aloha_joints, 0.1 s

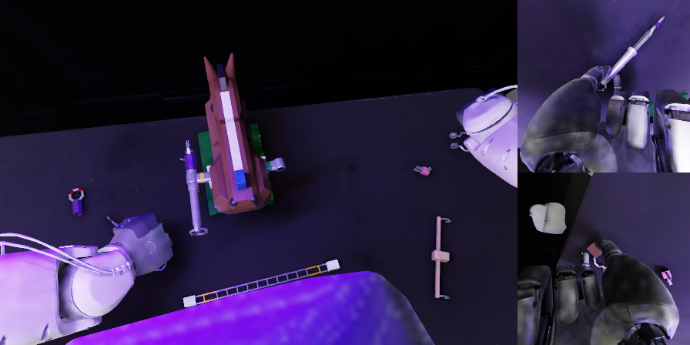R joints 97 -32 -70 47 -75 2 -11, 546 -510 20, -13 -56 -82, -97 23 0, 27, tips -48 -74 195, -45 -112 199, -27 -77 97, -7 -80 92, 12 -87 82. L joints 104 -41 -59 102 -132 -4 -20, 406 198 8, 32 30 -90, 68 -73 0, 10, tips -43 82 186, -42 106 191, -27 81 96, -7 82 90, 12 88 79. Camera 173 13 798, 42 -6 -91, -13 -99 0
[1.819, -0.717, -1.022, 1.784, -2.306, -0.073, -0.355, 0.11, -0.043, 0.082, 0.186, -0.042, 0.106, 0.191, -0.027, 0.081, 0.096, -0.007, 0.082, 0.090, 0.012, 0.088, 0.079, 1.691, -0.561, -1.225, 0.815, -1.303, 0.035, -0.188, 0.29, -0.048, -0.074, 0.195, -0.045, -0.112, 0.199, -0.027, -0.077, 0.097, -0.007, -0.080, 0.092, 0.012, -0.087, 0.082]

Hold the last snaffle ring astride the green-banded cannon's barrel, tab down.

[1.819, -0.717, -1.022, 1.784, -2.306, -0.073, -0.355, 0.01, -0.043, 0.082, 0.186, -0.042, 0.106, 0.191, -0.027, 0.081, 0.096, -0.007, 0.082, 0.090, 0.012, 0.088, 0.079, 1.680, -0.557, -1.222, 0.806, -1.300, 0.033, -0.189, 0.25, -0.048, -0.075, 0.194, -0.045, -0.111, 0.199, -0.027, -0.077, 0.097, -0.007, -0.080, 0.092, 0.012, -0.087, 0.082]
